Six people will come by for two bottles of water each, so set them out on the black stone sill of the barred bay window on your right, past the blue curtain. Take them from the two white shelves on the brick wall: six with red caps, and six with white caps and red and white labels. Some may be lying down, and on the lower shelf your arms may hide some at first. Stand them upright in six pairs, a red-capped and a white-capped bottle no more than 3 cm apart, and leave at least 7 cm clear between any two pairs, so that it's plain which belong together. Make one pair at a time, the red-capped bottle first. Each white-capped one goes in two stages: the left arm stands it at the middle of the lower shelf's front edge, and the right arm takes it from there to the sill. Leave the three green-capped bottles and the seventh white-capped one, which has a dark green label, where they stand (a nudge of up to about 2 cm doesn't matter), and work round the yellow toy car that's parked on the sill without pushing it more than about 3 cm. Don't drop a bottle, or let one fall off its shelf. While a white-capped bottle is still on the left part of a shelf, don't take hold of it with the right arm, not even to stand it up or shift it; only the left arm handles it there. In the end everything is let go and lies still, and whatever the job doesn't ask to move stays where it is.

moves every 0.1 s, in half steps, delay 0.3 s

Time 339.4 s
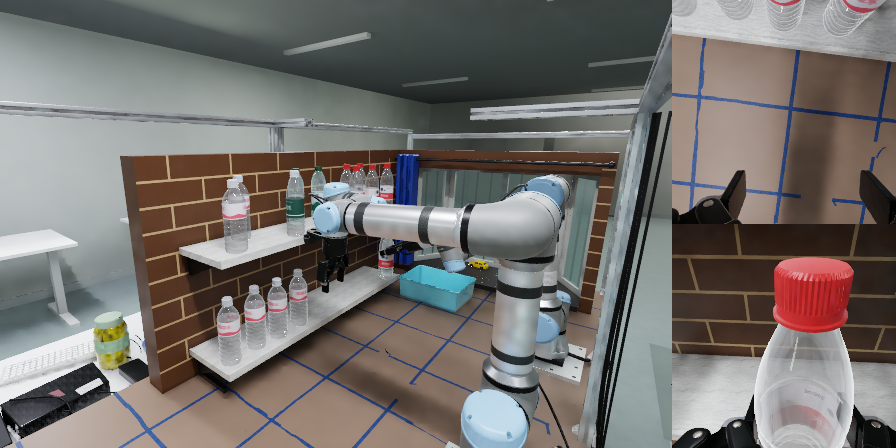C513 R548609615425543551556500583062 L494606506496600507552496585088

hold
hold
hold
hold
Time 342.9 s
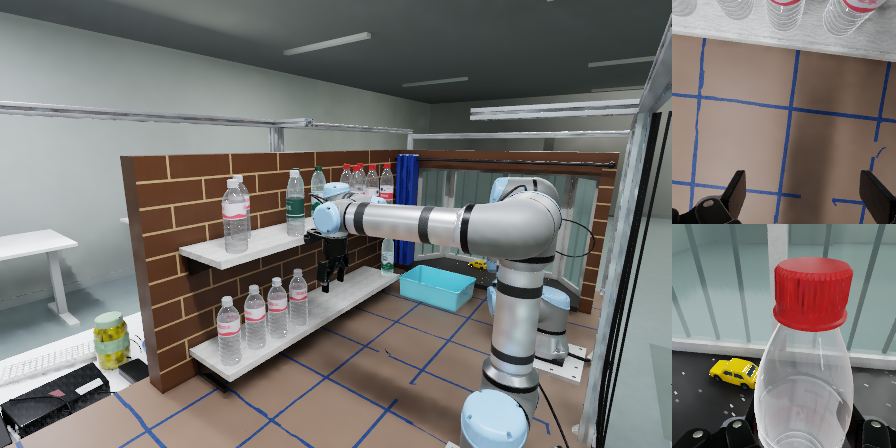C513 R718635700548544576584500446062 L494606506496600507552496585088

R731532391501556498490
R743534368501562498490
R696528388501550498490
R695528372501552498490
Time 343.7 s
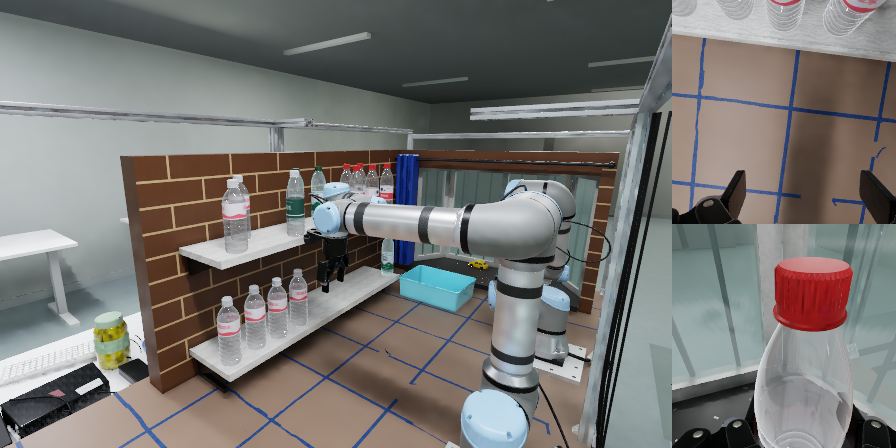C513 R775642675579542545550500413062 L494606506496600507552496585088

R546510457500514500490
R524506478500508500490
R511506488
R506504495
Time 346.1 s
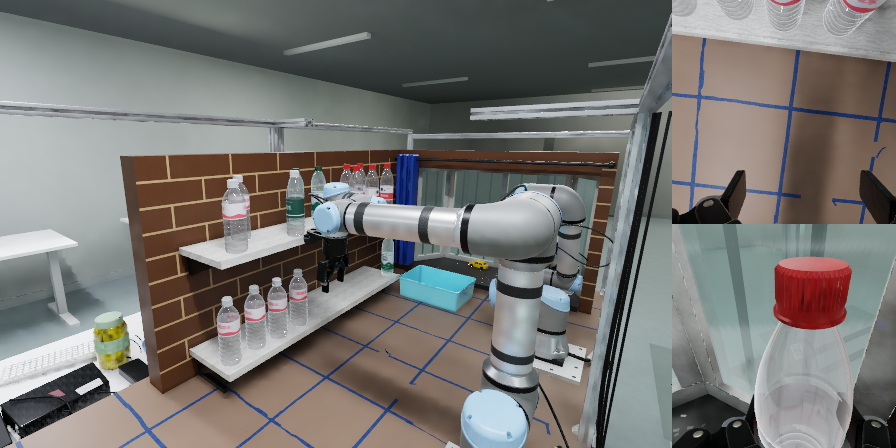C513 R790649663585542533536500407075 L494606506496600507552496585088

R369410452
R359402446
R389424456
R387422455
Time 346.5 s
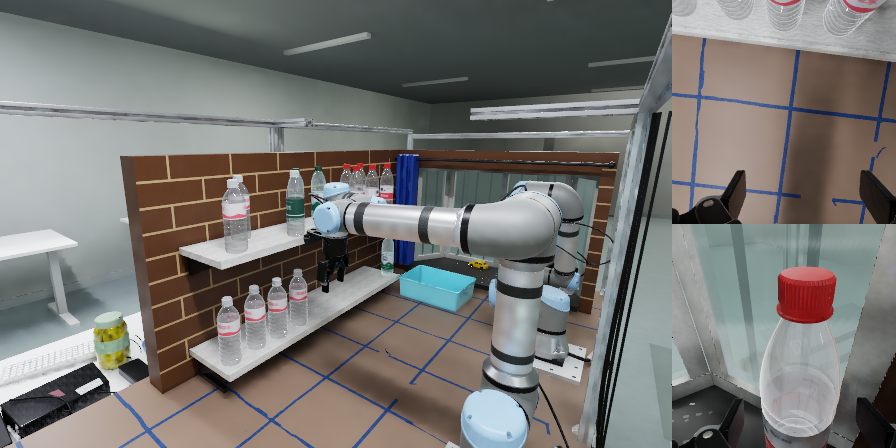C513 R782643660585542532536500407087 L494606506496600507552496585088

R383420454
R371412450
R396430459
R425452470
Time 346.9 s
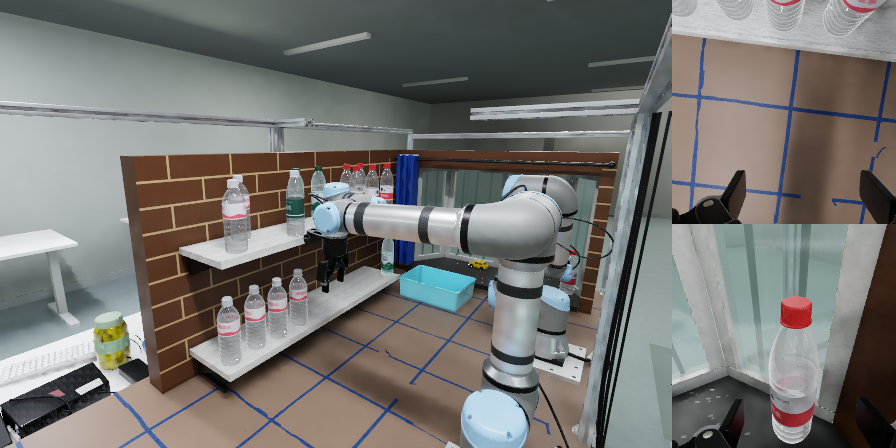C513 R767633654585542532536500407087 L494606506496600507552496585088

R457474481
R477488491
R489496495
R494498498
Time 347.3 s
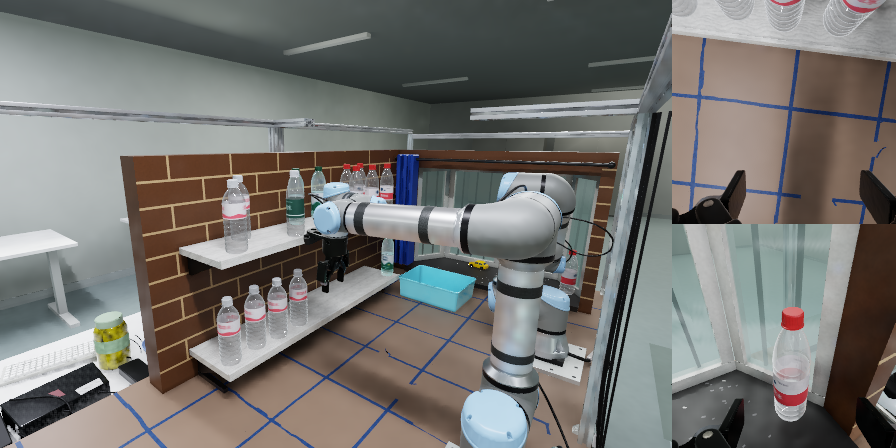C513 R756625649585542532536500407087 L494606506496600507552496585088

hold
hold
hold
hold
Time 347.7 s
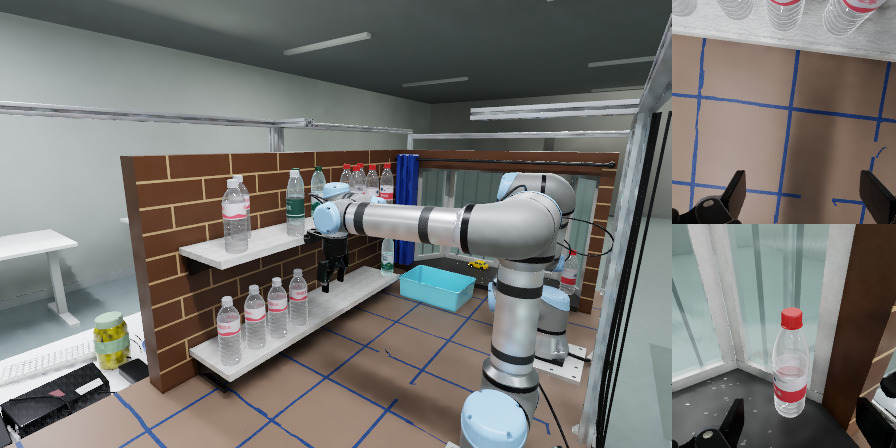C513 R754624649585542532536500407087 L494606506496600507552496585088

hold
L499502502
L491506509502500504500
L483512517502502507500
L469522529506502512500
L458530541508504516500
L448538554511504523500
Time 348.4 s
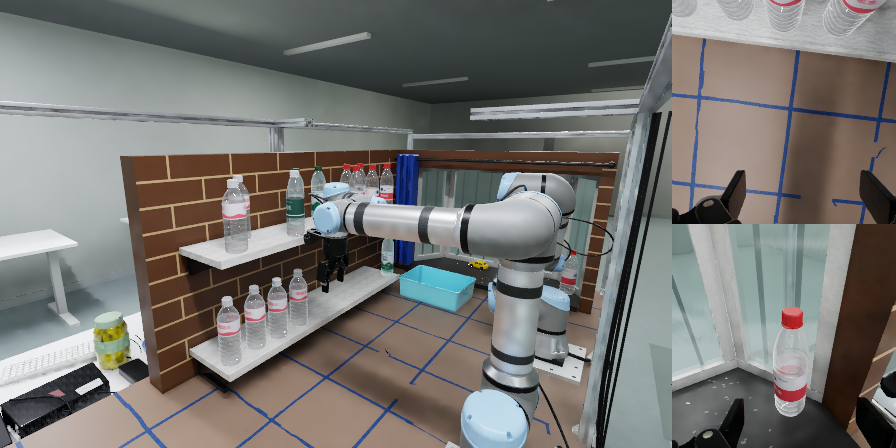C513 R754624649585542533536500407087 L493606506495600508552496585088

L440544562513506527500
L434550573515506531500
L431552578517506535500
L430554585520506537500
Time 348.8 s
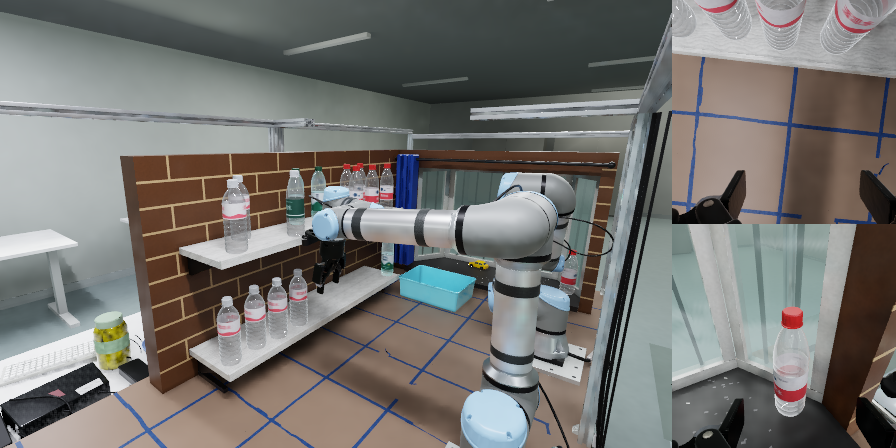C513 R754624649585542533536500407087 L488610512488599512554497584088

L432552586522506541500
L435550589524506542500
L442546586525506543500
L449542584527506544500
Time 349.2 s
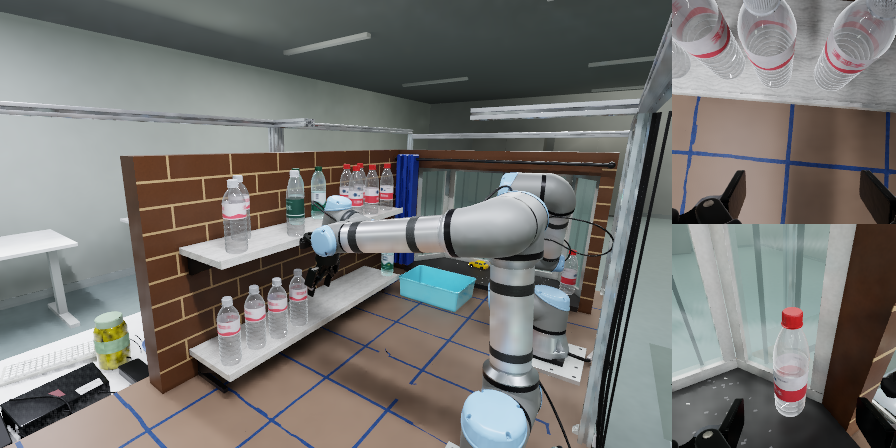C513 R754624649585542533536500407087 L479616521474595519556498583088

L458536578527504544500
L467532572529504546500
L477526565529504546500
L488520558530502544500
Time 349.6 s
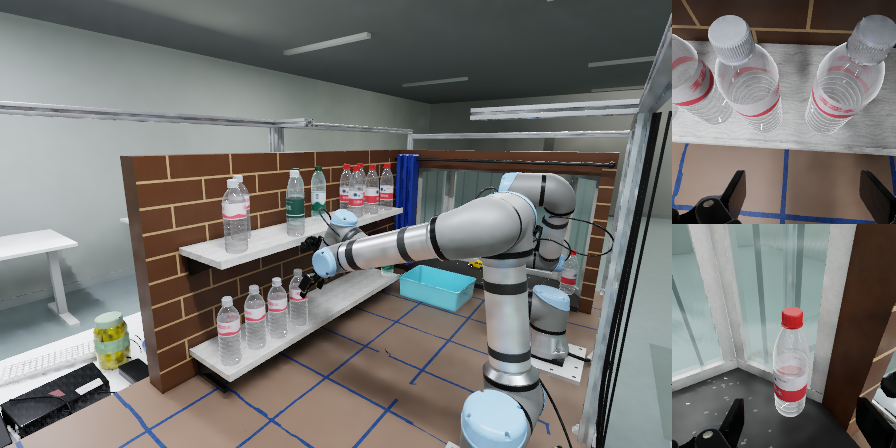C513 R754624649585542533536500407087 L472621532458586530558500581088

L496514549529502541500
L505508541529502538500
L512504531527502537500
L518500523527502534500
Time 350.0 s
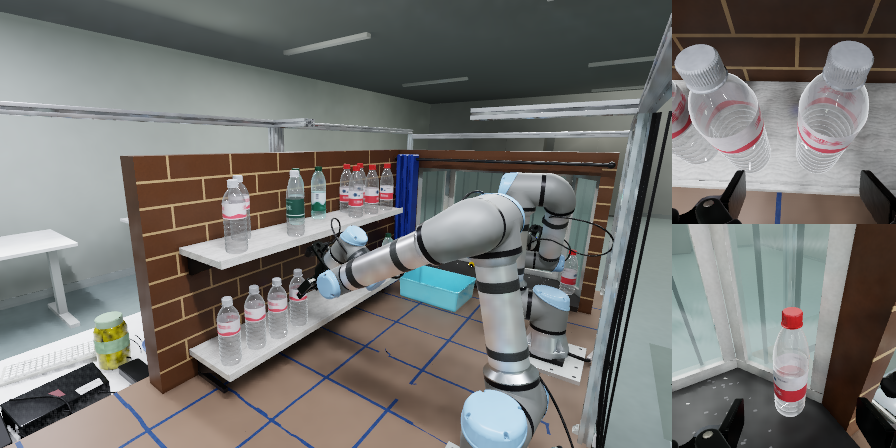C513 R754624649585542533536500407087 L469624540443572540559501581088

L521498515526500532500
L523496509523500529500
L524494505521500525500
L523494502517500520500
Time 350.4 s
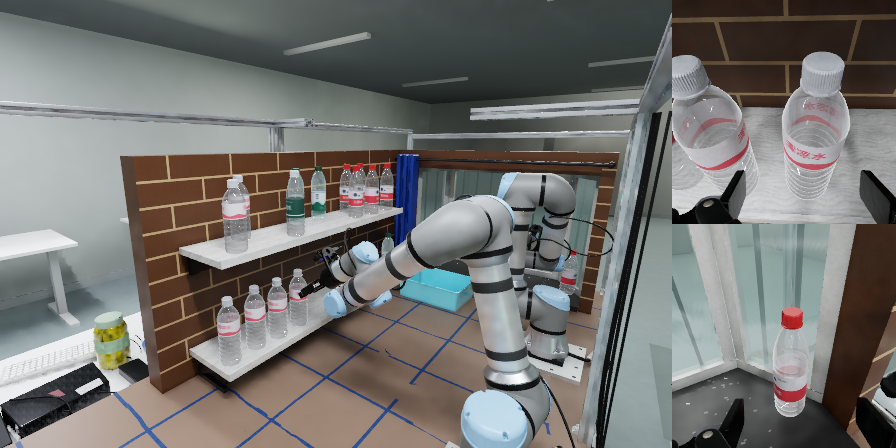C513 R754624649585542533536500407087 L470624543434557548560501580088

L520496500514500515500
L516498499509500511500
L511498498505500506500
L506500499
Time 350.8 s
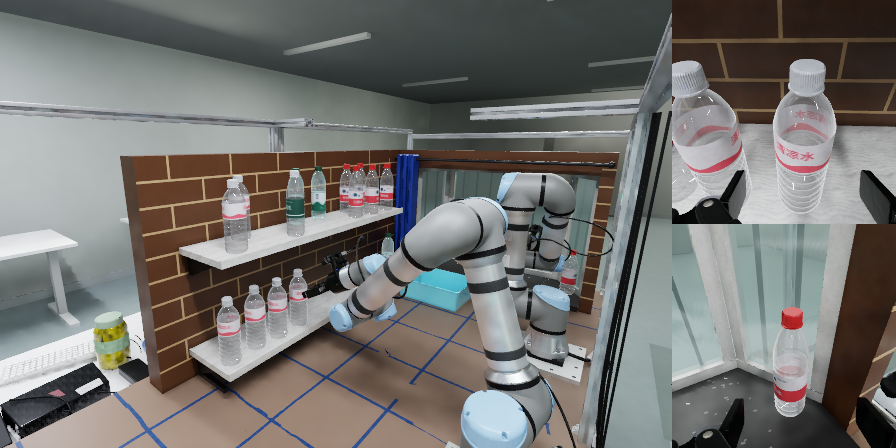C513 R754624649585542533536500407087 L473624544428546553559500580088

L503500500
hold
hold
hold
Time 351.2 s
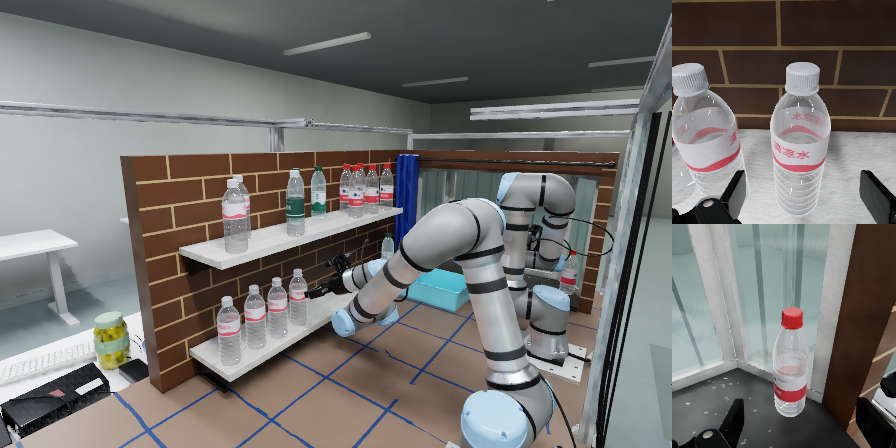C513 R754624649585542533536500407087 L474623544427543554559500581088

L480512517
L434536553
L388562589
L376570595
L400558576
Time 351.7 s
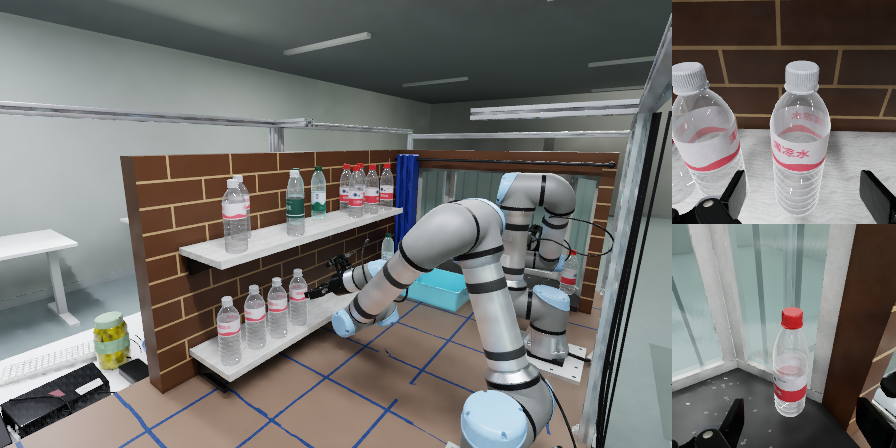C513 R754624649585542533536500407087 L473624545427543554559500580088

L432540549
L463522527
L481510513
L491504506
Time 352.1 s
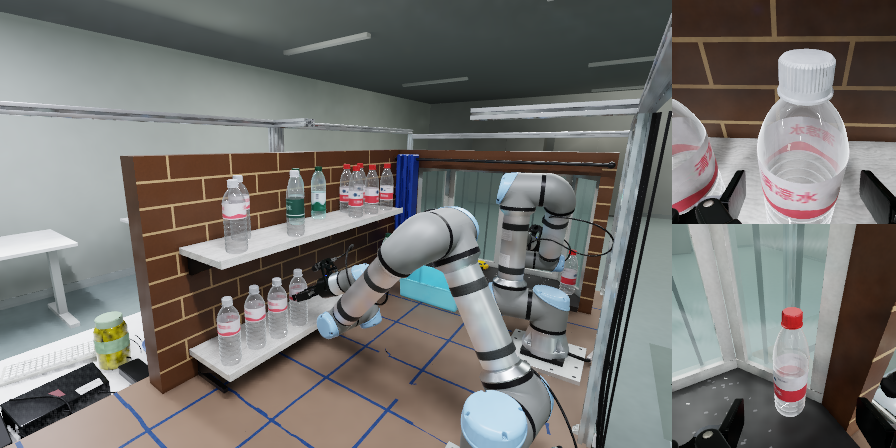C513 R754624649585542533536500407087 L460632555427543554559500580088

hold
L505496496
L506494495
L506494495
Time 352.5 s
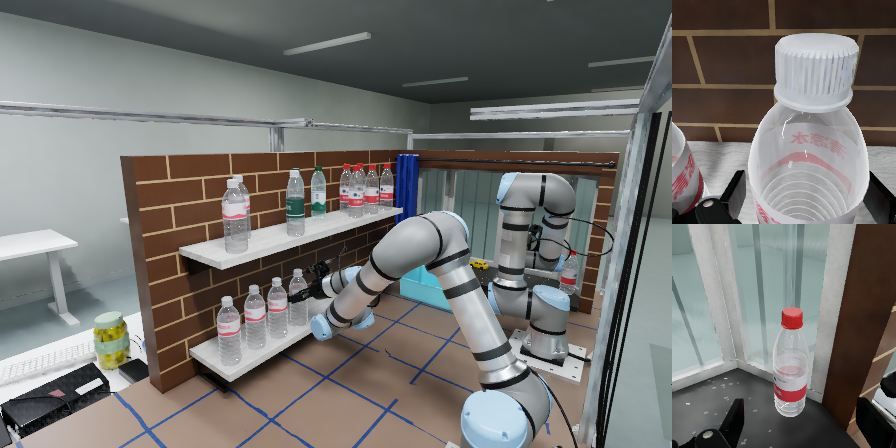C513 R754624649585542533536500407087 L457634558427543554559500580088

L506494495
L505496496
L504498498
hold
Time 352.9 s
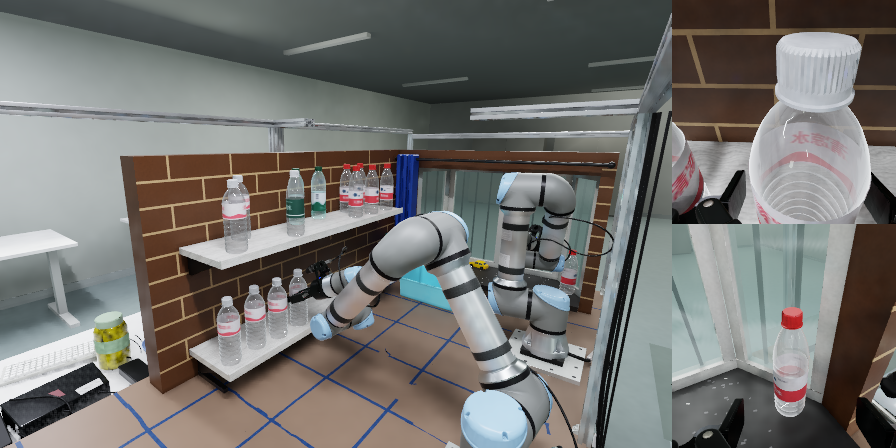C513 R754624649585542533536500407087 L457634557427543554559500580088

hold
hold
hold
hold
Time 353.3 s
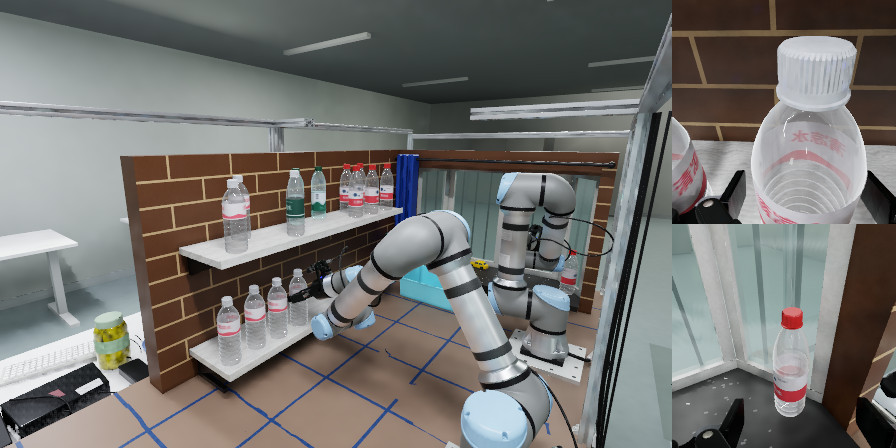C513 R754624649585542533536500407087 L458633557427543554559500580088

L499500502500500500460
L499502502500500500460
L499502502500500500460
hold
L499502502500500500460
L500502500500500500460
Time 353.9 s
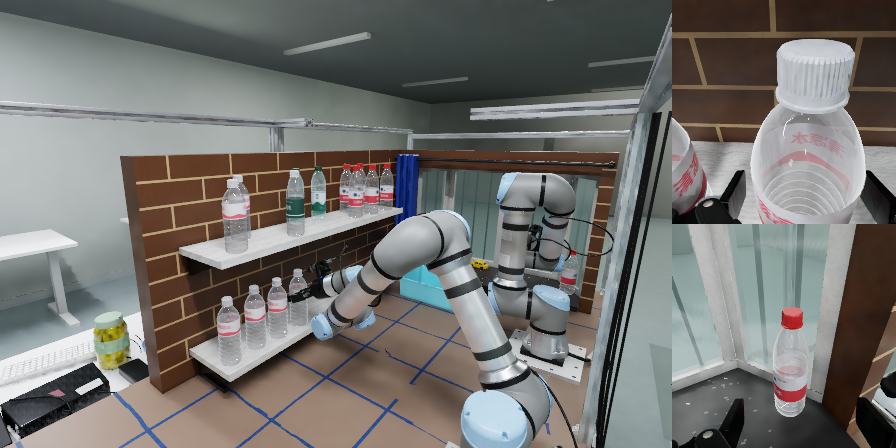C513 R754624649585542533536500407087 L458633557427543554559500580077

L505484496500500500460
L510466493500500500460
L538444471
L564422453
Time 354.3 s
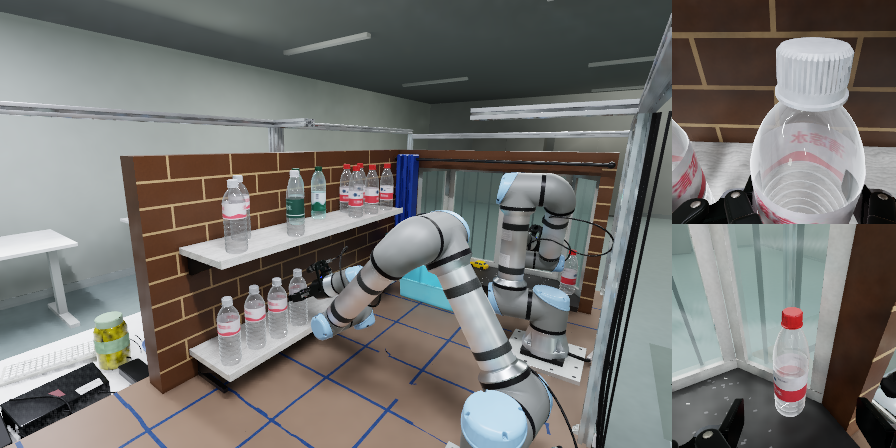C513 R754624649585542533536500407087 L457633557427542554559500581065

L587410435
L603406424
L610406417
L614406415
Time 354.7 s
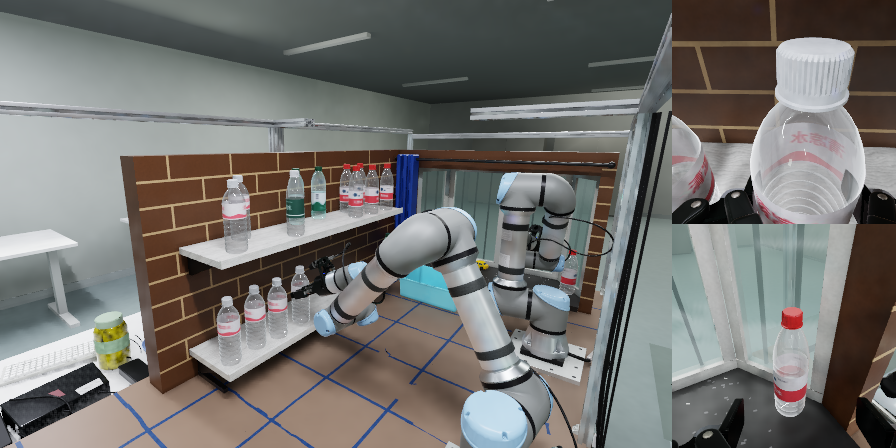C513 R754624649585542533536500407087 L462627554427543554559500580065

L588428433
L561450453
L536470472
L518482486
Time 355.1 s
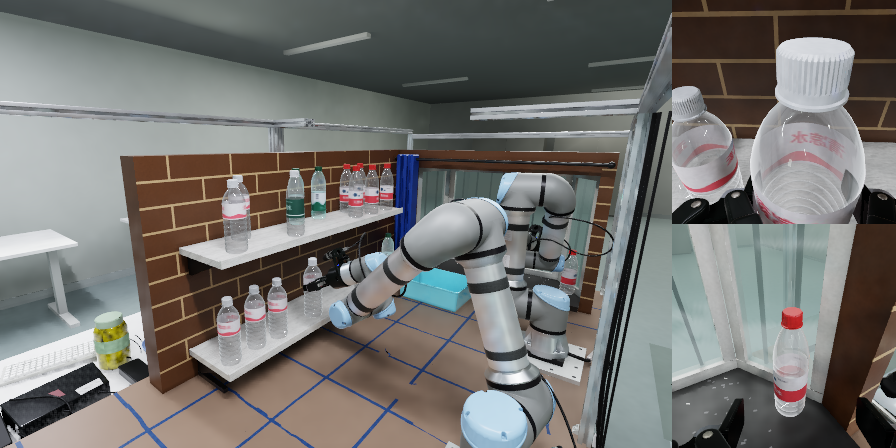C513 R754624649585542533536500407087 L475616544427543554559500580065

L508490493
L500496500
L495500504
L492504504
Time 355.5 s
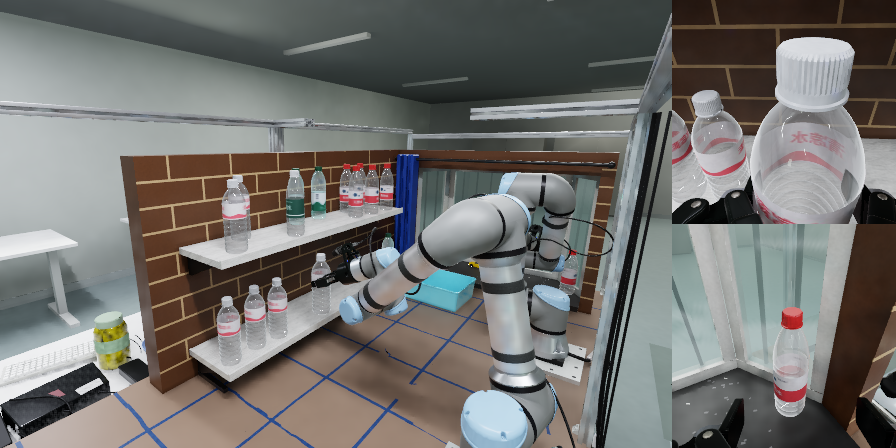C513 R754624649585542533536500407087 L480612540427543554559500581065

L492504504
L494504505
L495504504
L498502503
hold
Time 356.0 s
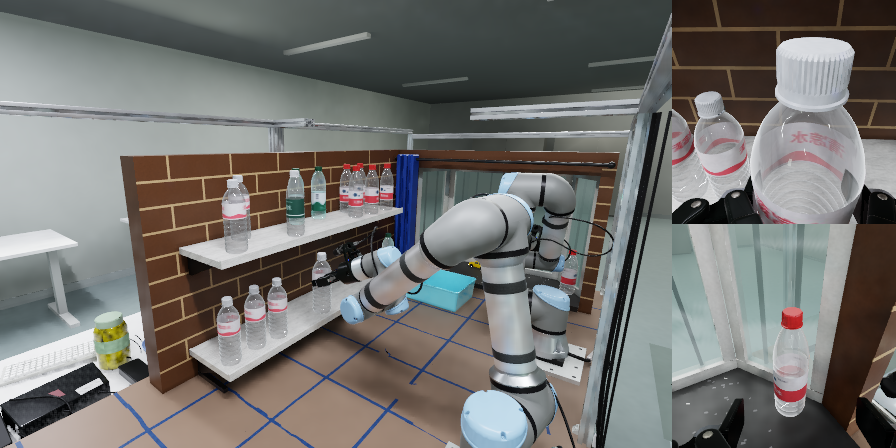C513 R754624649585542533536500407087 L480612540427542554559500581065

hold
hold
L502506528500504500490
L503526601500514500490
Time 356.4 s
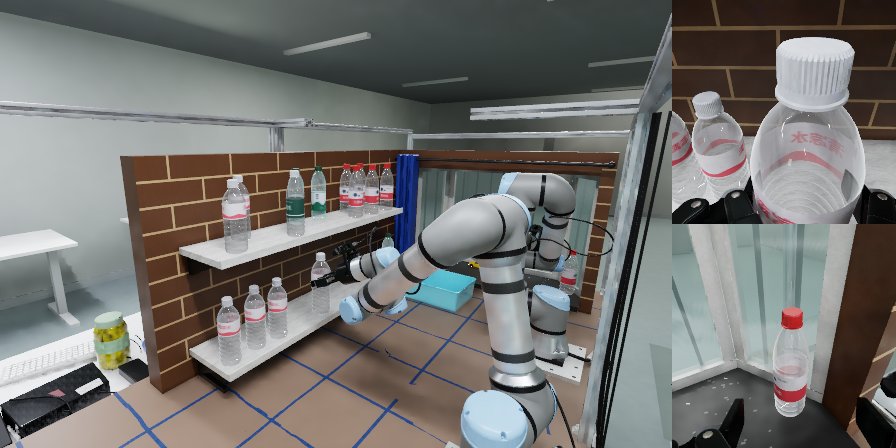C513 R754624649585542533536500407087 L479612541427542554559500581065

L513558695500528500490
L531596776500540500490
L532586737500534500490
L548602743500536500490
L549592697500530500490
L539570643500522500490
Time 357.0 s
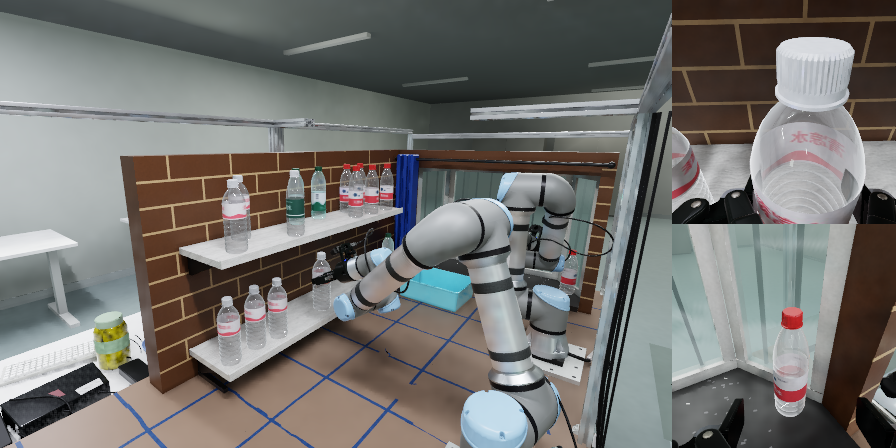C513 R754624649585542533536500407087 L481620565434542562568500573065

L528548590498514499490
L516526549500508500490
L509514524
L505508511
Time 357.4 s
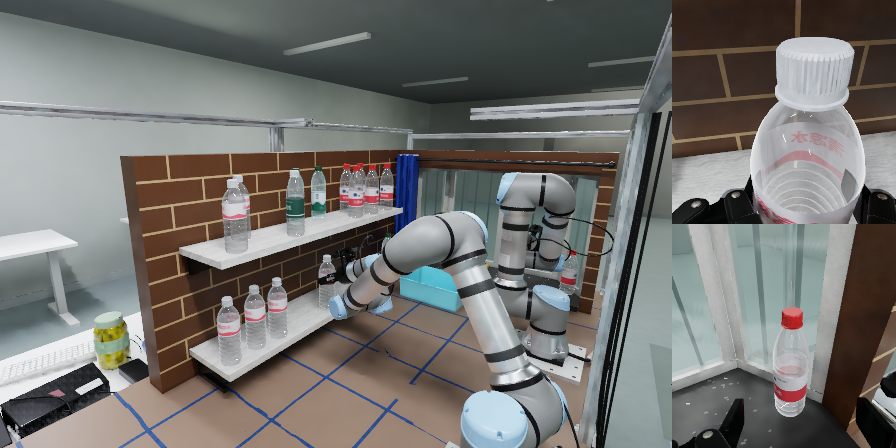C513 R754624649585542533536500407087 L485629585441542568576500566065

L504504505
hold
hold
hold
